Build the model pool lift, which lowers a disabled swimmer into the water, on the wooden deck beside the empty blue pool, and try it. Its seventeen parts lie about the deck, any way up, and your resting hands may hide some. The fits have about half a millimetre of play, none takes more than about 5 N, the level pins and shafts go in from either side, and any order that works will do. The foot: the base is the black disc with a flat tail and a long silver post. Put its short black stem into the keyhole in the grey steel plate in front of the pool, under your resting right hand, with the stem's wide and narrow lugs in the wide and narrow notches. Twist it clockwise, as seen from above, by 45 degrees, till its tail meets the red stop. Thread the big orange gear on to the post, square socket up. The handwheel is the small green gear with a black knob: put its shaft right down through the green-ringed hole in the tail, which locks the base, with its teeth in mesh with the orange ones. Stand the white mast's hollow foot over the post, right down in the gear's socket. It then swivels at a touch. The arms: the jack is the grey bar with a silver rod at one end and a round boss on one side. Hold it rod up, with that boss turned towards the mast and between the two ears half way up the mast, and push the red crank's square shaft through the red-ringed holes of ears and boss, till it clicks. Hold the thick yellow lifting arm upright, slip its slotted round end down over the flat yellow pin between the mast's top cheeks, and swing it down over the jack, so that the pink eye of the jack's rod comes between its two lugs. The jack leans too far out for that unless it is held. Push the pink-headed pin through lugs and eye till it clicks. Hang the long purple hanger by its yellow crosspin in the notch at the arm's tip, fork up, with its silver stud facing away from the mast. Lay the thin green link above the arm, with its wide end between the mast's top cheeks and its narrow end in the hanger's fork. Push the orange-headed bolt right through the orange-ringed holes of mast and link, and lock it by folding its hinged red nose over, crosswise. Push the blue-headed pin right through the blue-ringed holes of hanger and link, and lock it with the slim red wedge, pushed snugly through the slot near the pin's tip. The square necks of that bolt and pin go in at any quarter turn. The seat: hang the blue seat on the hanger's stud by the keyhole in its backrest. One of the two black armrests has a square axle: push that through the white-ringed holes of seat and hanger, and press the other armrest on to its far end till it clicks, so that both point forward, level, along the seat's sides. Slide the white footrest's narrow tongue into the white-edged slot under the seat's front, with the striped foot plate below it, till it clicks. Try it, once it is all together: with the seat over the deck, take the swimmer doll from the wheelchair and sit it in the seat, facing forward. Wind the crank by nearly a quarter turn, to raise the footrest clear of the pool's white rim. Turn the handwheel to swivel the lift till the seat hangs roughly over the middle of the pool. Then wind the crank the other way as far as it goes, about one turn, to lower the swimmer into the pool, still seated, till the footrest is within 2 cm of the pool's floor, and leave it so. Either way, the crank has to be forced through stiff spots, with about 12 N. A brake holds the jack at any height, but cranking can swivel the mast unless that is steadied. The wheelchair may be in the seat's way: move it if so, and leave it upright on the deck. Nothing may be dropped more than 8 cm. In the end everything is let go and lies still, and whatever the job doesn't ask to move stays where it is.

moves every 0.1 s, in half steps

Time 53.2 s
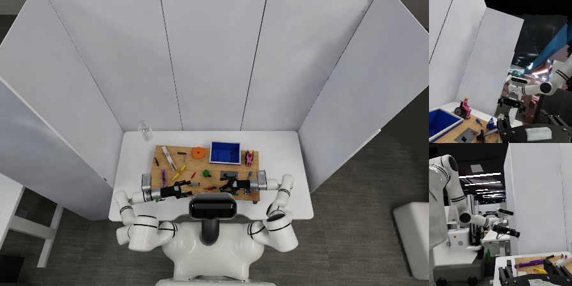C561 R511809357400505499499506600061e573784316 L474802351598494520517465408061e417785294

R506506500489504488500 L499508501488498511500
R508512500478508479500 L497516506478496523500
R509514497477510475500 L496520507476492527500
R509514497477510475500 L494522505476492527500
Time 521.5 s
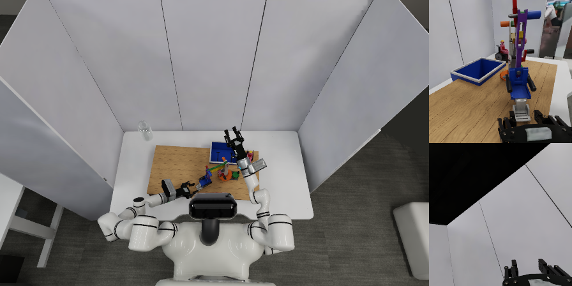C561 R521750405462460583579533552044e565791284 L477847366578545544549500413041e399772295

R543528526492520500500
R547538527490524495500
R546540526487520498500
R542546521487518498500
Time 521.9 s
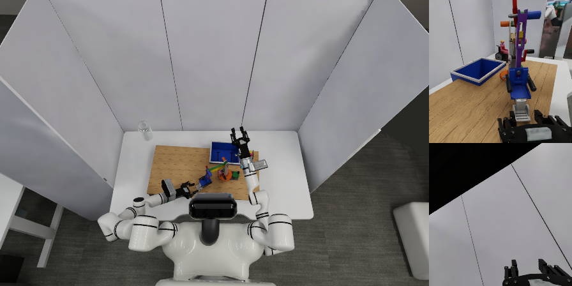C561 R530757410474467591588531537044e565791284 L477847366578545544549500413041e399772295

R543552520487520495500
R543558520485520498500
R539560516485516498500
R538564511483514499500
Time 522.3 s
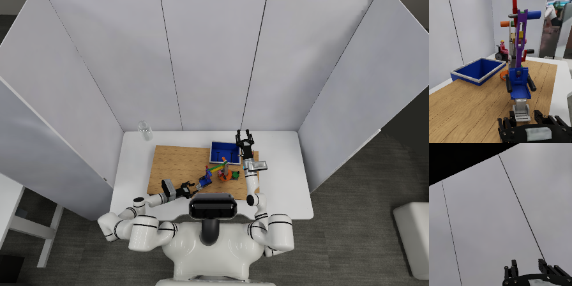C561 R538768414485477596593529521044e565790283 L477847366578545544549500413041e399772295

R538566511483518494500
R522542506489510500500
R520544504489508502500
R525556504488510492500
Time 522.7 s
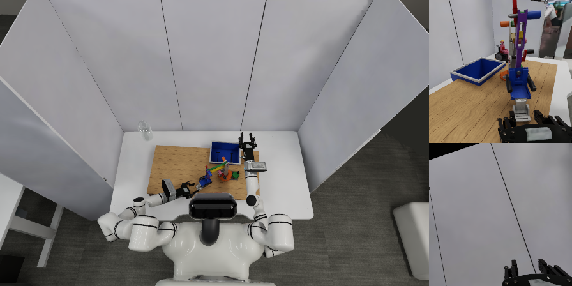C561 R544779415493486599596526511044e565790282 L477847366578545544549500413041e399772295

R530572502483512494500
R520544501489508497500
R516546499487506498500
R520560498485508492500e507500499
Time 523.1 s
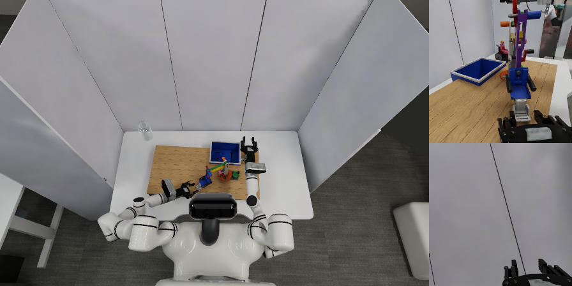C561 R548790416499496600598522502044e565790282 L477847366578545544549500413041e399772295

R523572495482510492500
R517544498487506495500
R512546495487504498500
R514560492485506495500e510500502
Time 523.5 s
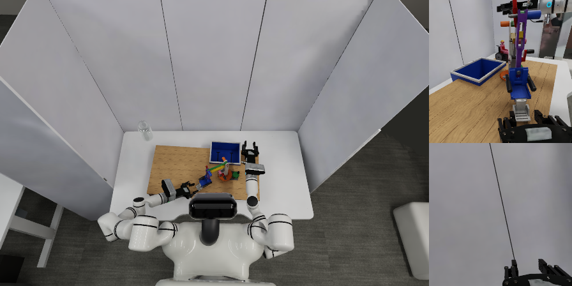C561 R551801415503506600598517496044e565790281 L477847366578545544549500413041e399772295

R517576489482508492500e510500502
R513544493489504494500
R507544490487502495500
R509560486482502492500e517498506
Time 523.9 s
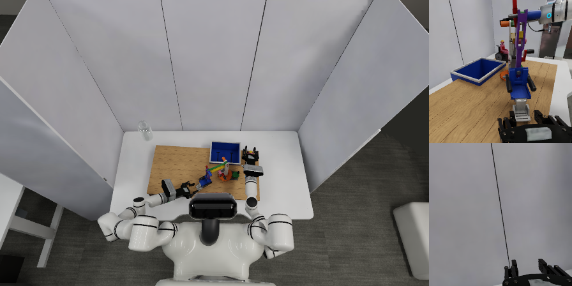C561 R553813413507517598599511491044e566790281 L477847366578545544549500413041e399772295

R512572483480504494500e525498512
R512544492489502494500
R507536493490502495500
R503538492489502494500
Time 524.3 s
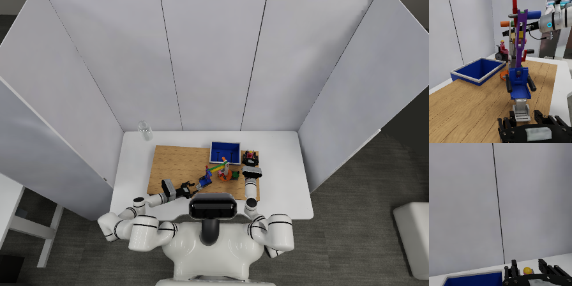C561 R555823410509526596599505489044e569790283 L477847366578545544549500413041e399772295

R505540490489502497500e530496521
R504532493492502497500e540496528
R511518498495500494500
R506514497496500498500
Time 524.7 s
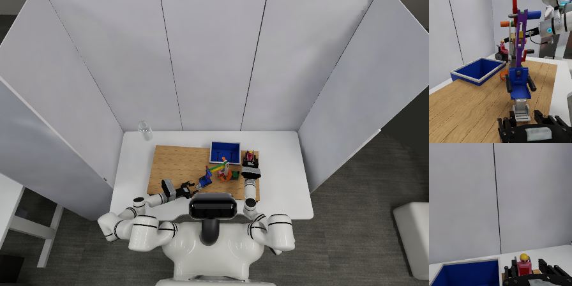C561 R555828409511531594599503488044e574789287 L477847366578545544549500413041e399772295

R503514497496500498500
R500516497e526494525
R500514497496502498500e531492531
R508508500497502494500
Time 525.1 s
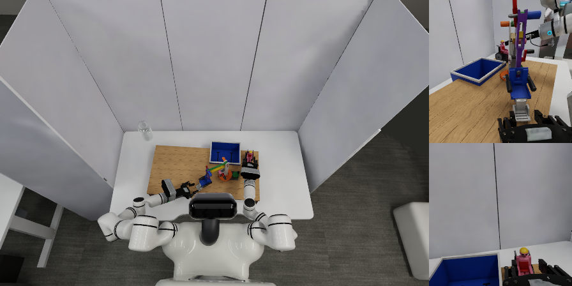C561 R555831408512533594599501487044e577789290 L477847366578545544549500413041e399772295

R506508500497500497500
R503512497
R501508499e519494518
Re518494519
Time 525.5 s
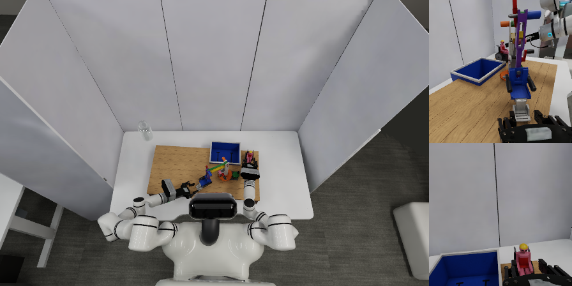C561 R555833408512534593599501487044e578788292 L477847366578545544549500413041e399772295

R506498503
R503500500
hold
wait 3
R502504514497500500500
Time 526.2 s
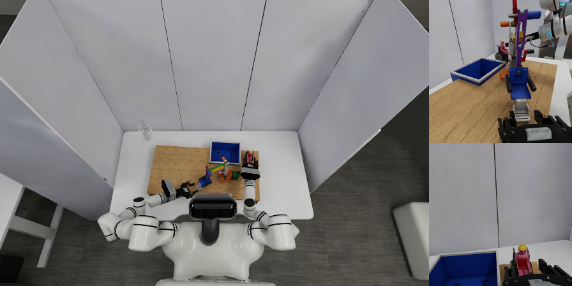C561 R556833408512535593599500487044e579788293 L477847366578545544549500413041e399772295

R503508527496498501500
R501506521
R501506518e512492530
R501508518e512492533
